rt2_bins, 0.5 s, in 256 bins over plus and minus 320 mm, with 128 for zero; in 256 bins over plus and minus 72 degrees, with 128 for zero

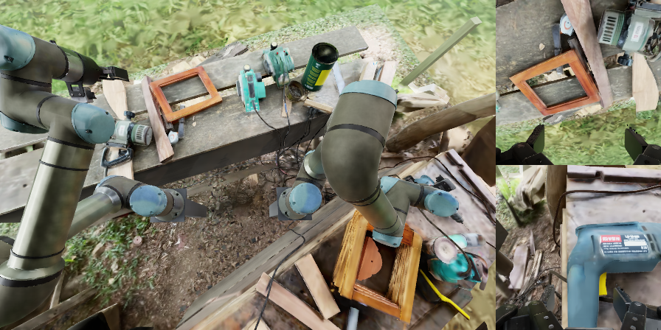R 44 -798 136, 27 -49 -83, -87 -49 0, 68. L 380 360 433, 50 -1 -86, 0 100 -1, 87. Camera -85 -76 989, 28 -1 -96, -1 -100 0

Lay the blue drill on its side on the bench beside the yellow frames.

0 128 128 134 128 128 128 57 128 128 128 128 128 128 0
